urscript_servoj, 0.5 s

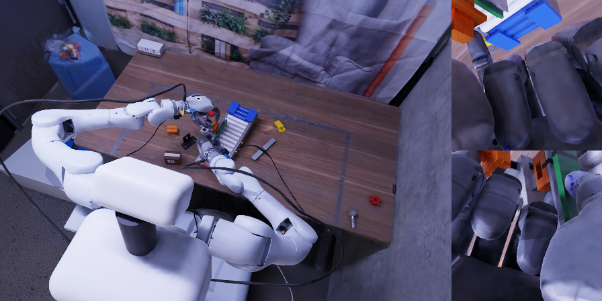R joints -33 -40 -60 -120 -130 27 20, 509 62 89, 93 -10 -36, -13 -99 -7, 12, tips -45 -154 235, -44 -174 237, -19 -135 144, 4 -133 146, 21 -137 140. L joints -2 70 83 -121 13 11 -3, 534 71 164, 10 -19 -98, 96 -25 14, 15, tips -77 154 214, -78 179 215, -35 142 113, -14 142 110, 7 145 107. Camera -170 -242 1221, 48 18 -86, 34 -94 0
servoj([-0.5730, -0.7011, -1.0472, -2.0967, -2.2620, 0.4692, 0.3442]) # right
rq_move(224) # right
set_thumb([-0.045, -0.154, 0.235]) # right
set_index([-0.044, -0.174, 0.237]) # right
set_middle([-0.019, -0.135, 0.144]) # right
set_ring([0.004, -0.133, 0.146]) # right
set_little([0.021, -0.137, 0.140]) # right
servoj([-0.0420, 1.2241, 1.4437, -2.1165, 0.2343, 0.1916, -0.0539]) # left
rq_move(214) # left
set_thumb([-0.077, 0.154, 0.214]) # left
set_index([-0.078, 0.179, 0.215]) # left
set_middle([-0.035, 0.142, 0.113]) # left
set_ring([-0.014, 0.142, 0.110]) # left
set_little([0.007, 0.145, 0.107]) # left

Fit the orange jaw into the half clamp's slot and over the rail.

rq_move(255) # right
servoj([0.0293, 1.2179, 1.4489, -2.1080, 0.2170, 0.2343, 0.0651]) # left
rq_move(255) # left
set_middle([-0.035, 0.142, 0.114]) # left
